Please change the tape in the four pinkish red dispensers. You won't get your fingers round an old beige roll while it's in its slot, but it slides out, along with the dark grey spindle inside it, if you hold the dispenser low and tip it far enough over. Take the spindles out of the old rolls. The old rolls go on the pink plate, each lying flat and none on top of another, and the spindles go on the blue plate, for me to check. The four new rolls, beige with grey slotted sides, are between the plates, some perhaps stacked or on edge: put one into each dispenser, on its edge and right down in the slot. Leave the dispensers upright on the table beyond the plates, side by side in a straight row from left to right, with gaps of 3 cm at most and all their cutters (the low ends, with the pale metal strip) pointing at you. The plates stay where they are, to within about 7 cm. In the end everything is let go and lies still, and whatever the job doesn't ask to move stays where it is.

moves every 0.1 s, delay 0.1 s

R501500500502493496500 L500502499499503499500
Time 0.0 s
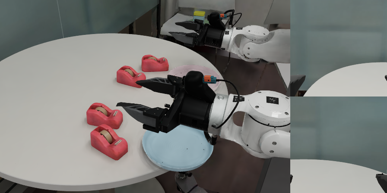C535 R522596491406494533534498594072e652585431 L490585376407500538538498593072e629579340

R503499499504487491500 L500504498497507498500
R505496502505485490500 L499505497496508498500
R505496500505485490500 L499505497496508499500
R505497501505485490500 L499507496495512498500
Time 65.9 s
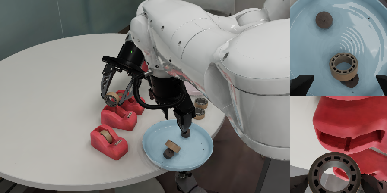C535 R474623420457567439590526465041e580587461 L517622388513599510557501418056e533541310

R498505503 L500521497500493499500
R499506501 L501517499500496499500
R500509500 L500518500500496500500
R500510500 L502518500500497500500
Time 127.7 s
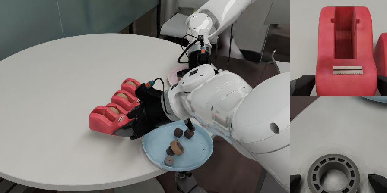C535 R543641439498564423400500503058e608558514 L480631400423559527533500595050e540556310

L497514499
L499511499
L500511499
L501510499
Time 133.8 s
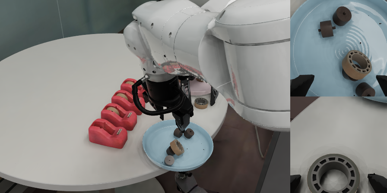C535 R543641439498564423400500503058e608558514 L516621389516598514563501422056e531532311

L507498498497512503500
L504499500499506501500
hold
hold
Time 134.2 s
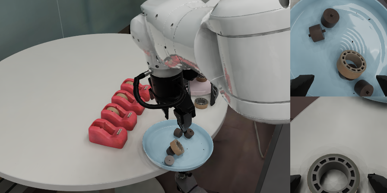C535 R543641439498564423400500503058e608558514 L518620389515598510555500416056e530531312

hold
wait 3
R500500500500500500460
R500500500500500500460
R500500500500500500460
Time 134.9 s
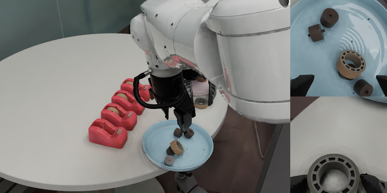C535 R543641439498564423400500503041e608558514 L518620389515598510554500416056e530531312

R500500500500500500460
R500500500500500500460
R500500500500500500460
R500490500
R500479500
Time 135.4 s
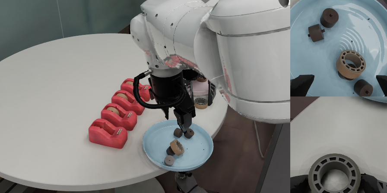C535 R543640439498564424400501503041e608557515 L518620389515598510554500416056e530531312

R499473501
R500473501
R500469500
R500466500
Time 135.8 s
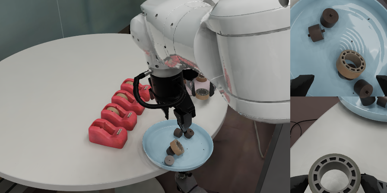C535 R543629439498564424400501504041e611553517 L518620389515598510554500416056e530531312

R499478500500484520490
R500493500501469537490
R501499500501466541490
R500499500501466541490
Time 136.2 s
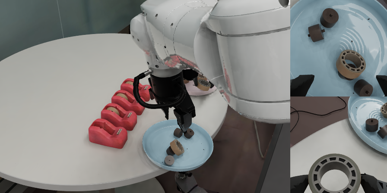C535 R543624440497564423415458468041e612551518 L518620389515598510554500416056e530531312

R500499499501466540490e505511496
R500499499501465540490e507515494
R500499499500466541490
R501499500500464542490
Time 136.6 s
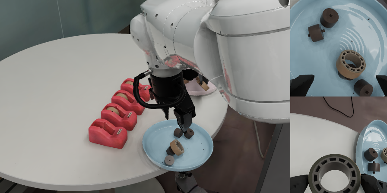C535 R542624440496565424473426438041e613554516 L518620389515598510554500416056e530531312

R491498493502471535490
R482497487504476529490
R473495482505482524490e475503496
R469494482504489518490e472497497
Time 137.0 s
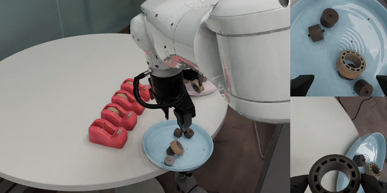C535 R535623435493566425521428434041e609557515 L518620389515598510554500416056e530531312

R470496485504492515490
R471497485504493514490
R470496485504493515490
R470496485504492515490e474495494
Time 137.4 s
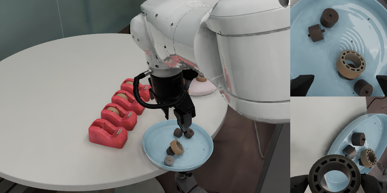C535 R522622429486569429544440433041e598557513 L518620389515598510554500416056e530531312

R470496485505492514490e472492494
R470497487506492514490
R471497485506492513490
R471497485506493513490
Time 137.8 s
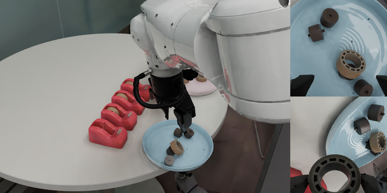C535 R510621423480571432563456436041e588556509 L518620389515598510554500416056e530531312

R470496485506493514490
R470497486506492513490
R470496486506492513490e474491487
R470496487507492513490
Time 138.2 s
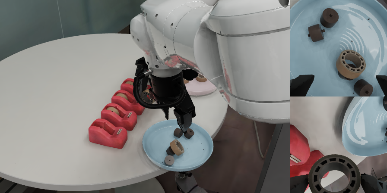C535 R497619416473572436577476441041e578555503 L518620389515598510554500416056e530531312

R470498487508492513490
R470498485508492513490
R470500486508492512490
R470502486508492512490
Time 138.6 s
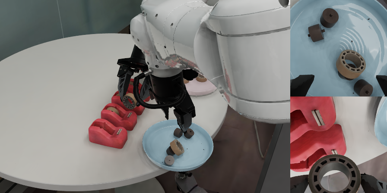C535 R485618410467573440586498450041e568552496 L518620389515598510554500416056e530531312

R472505489508493511490
R478506491506494508490
R482505493505496507490
R489503497503498504490
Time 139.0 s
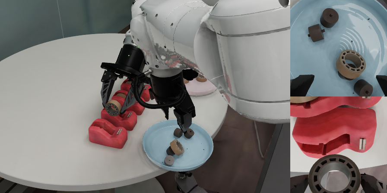C535 R475620405462574444590515458041e561550489 L518620389515598510554500416056e530531312

R492502497503498503490
R490503498503498504490
R491502495502497503490
R492503498503498503490
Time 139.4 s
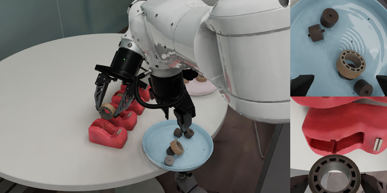C535 R472622403461574445590520462041e559550486 L518620389515598510554500416056e530531312

R492502498503499503490
R493502498502499503490
R493501498502498503490
R493502498502498502490
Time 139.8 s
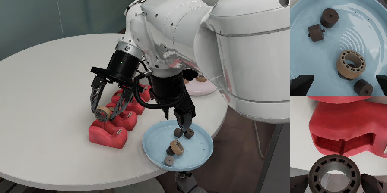C535 R469622402459574447590525465041e557550483 L518620389515598510554500416056e530531312

R496501499
hold
hold
hold
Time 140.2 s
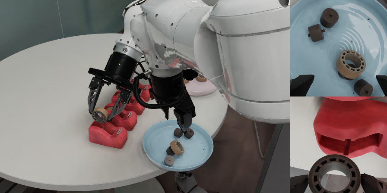C535 R468623402459574447590526466041e556549481 L518620389515598510554500416056e529531312

R498502503 L501506499500507500500
R496505504501501500490 L501511497500515501500
R498508502 L502514496499517500500
R500509499 L503515496499517500500
R501510500 L502515496500517500500
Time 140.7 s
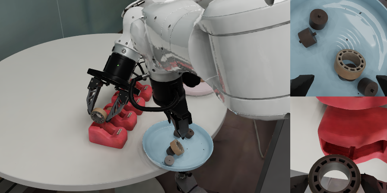C535 R467625403458574448590526466041e556550481 L518625388516599506532500405056e528532314

R500509500 L502515496500517499500
R500509500 L502517497500513500500
R500508499 L503517498500508500500
R500506500 L504515498500506499500
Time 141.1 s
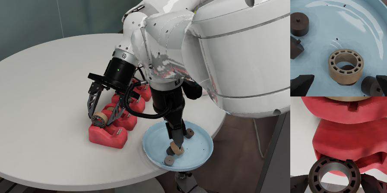C535 R467628403458575448590526466041e556551480 L519631387517599502513500401056e526533317

R500505499 L502512500
R500504500 L501510500
R501504499 L501509500
R500503500 L502509500
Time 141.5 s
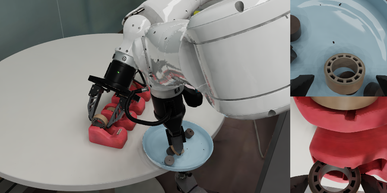C535 R467629403458575448590526466041e556552479 L519635387518598502511500401056e526535318

R500503499 L502508500
R500503499 L502508500
R501503499 L501507500
R501502500 L501504500
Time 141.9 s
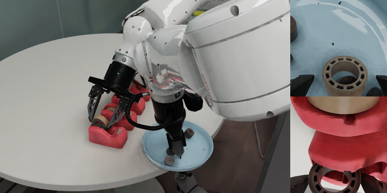C535 R467630403458575448590526466041e556552479 L520638387518598502510500401056e526536319

hold
hold
hold
R500501499499500500514 L500501500500500500460
R500501499499500500507 L500501500500500500460
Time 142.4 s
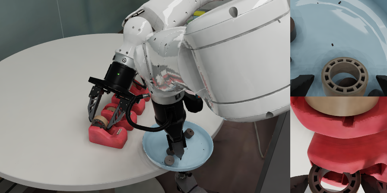C535 R467630403458574447590526466042e556553479 L520638387518598502510500401041e526536319

R500501501500500500505 L500501500500500500460
L500500500500500500462
L500500500500500500462
L500500500500500500462
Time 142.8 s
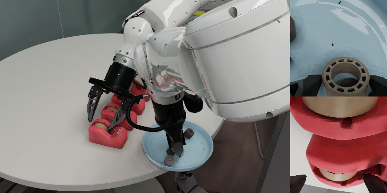C535 R467631403458574447590526466048e557552480 L520639387518598502511500401039e526536318

R499487503 L500489500
R499473505 L500477500
R502464509 L501473508501496499490
R507465511 L503476515501492497490
R512480520 L505487522502488495490
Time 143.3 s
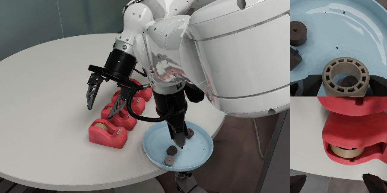C535 R469619407458574448590526465048e559548486 L522630389521598503517500401039e525534319

R514493525 L506495529503485493490
R515501529 L508500530503483492490
R515500528 L507500530503483492490
R514500529 L508500530503484493490
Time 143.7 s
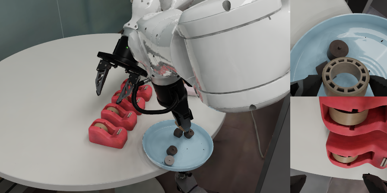C535 R474618419458574447590526465048e565545496 L525629401530595513540501408039e524537322

R515500529 L507500530504484493490
R515500529 L509500530505484493490
R514500528 L508500530505483493490
R514500528 L509499530505484493490
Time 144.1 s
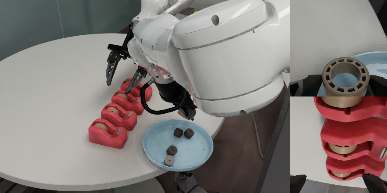C535 R480618431458574447590526465048e572543504 L529629414534590527561501421039e523541325

R515500529 L508499530506484493490
R515501530 L508499530507484494490
R514501529 L509500529506483495490
R514500529 L511499530507484494490
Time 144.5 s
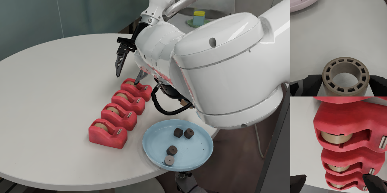C535 R486618443458574447590526465048e580542510 L532630427532584544580501439039e525547326

R514500529 L511499531508485494490
R514501529 L510499530507484495490
R514501529 L511498530508484496490
R514500530 L511498530509484497490
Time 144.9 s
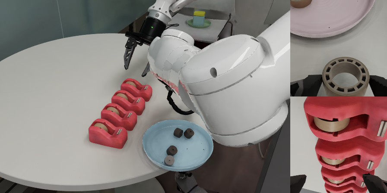C535 R492619456458574447590526466048e588540515 L535630440524576560592501461039e528554326

R514500530 L512499530508484496490
R514501529 L513498530508484496490
R514501529 L511498530509484497490
R508500519 L511499530509484498490
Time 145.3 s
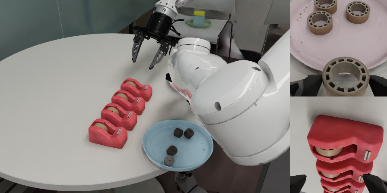C535 R498619467459574447590526466048e595538518 L538630452510568573599501485039e533564328

R502500507 L512498530509484499490
L513498530509484499490
L512499529509485499490
L508499518505492499490
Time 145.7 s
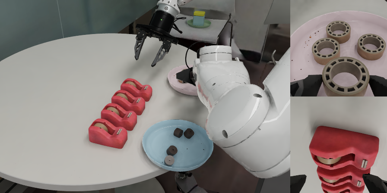C535 R498619470458574448590526465048e597538518 L542630465491557581600502509039e540574332

L504507511503494499490
L500511511504492500490
L505513511503494499490
L503509506501497499490
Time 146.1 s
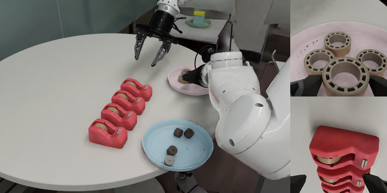C535 R498619469458574447590526465048e597538518 L544633469484554583598500518039e545580336

L500508502
L499508500
L500508500
L501507501
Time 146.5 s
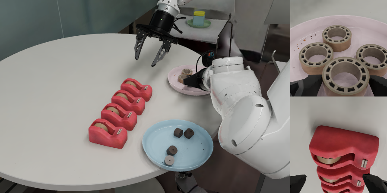C535 R498619469458574447590526465048e597538518 L543637470483553583598500520039e546582338

L501507501
L501507500
L500507500
L500504500
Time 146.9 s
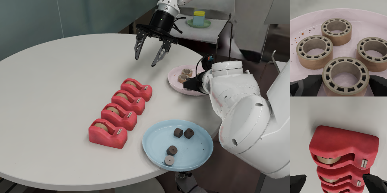C535 R498619469458574447590526466048e597538518 L544640470483553583598500520039e547582338

hold
hold
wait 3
L500500500501500500514
L500500500501500500509
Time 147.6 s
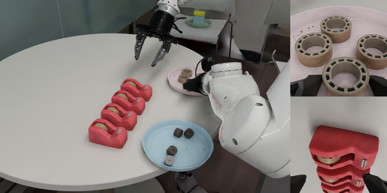C535 R498619469458574447590526466048e597538518 L544640470484553583598500519040e547582338

L500501499500500500507
L500500500
hold
hold
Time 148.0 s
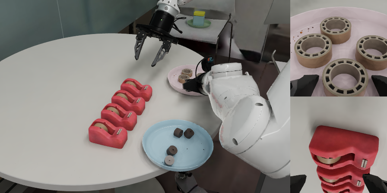C535 R498619469458574447590526466048e597538518 L544640470484553583598500519047e547582337

L501489495
L502478490
L503470481499500500500
L504468474497500500500
L506469470493500499500
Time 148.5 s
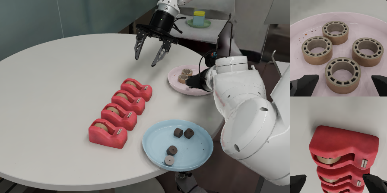C535 R498619469458574447590526466048e597538518 L545631461484557581598500519047e545578331

L507469470489500498500
L503477485494500499500
L499487500
L498498501
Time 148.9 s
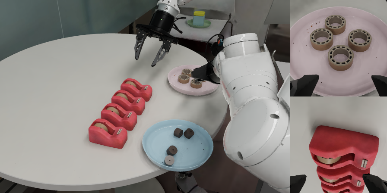C535 R498619469458574447590526466048e597538518 L548624454486565575598500519047e544575325

L498499501
L498499501
L498498501
L499499501
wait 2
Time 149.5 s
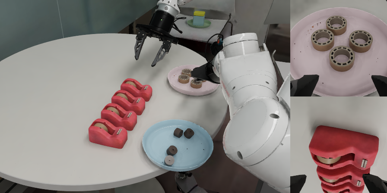C535 R498619469458574447590526466048e597538518 L547624454485564575598500519047e544575325

hold
hold
hold
hold
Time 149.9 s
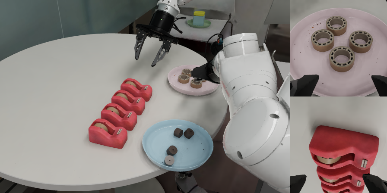C535 R498619469458574447590526466048e597538518 L547624454485564575598500519047e544575325

hold
hold
hold
hold
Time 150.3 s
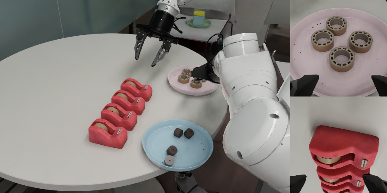C535 R498619469458574447590526466048e597538518 L547624454485564575598500519047e544575325

hold
hold
hold
hold
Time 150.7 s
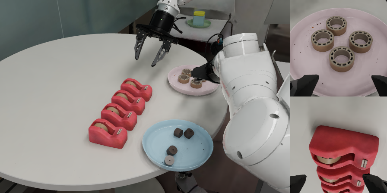C535 R498619469458574447590526466048e597538518 L547624454485564575598500519047e544575325

done
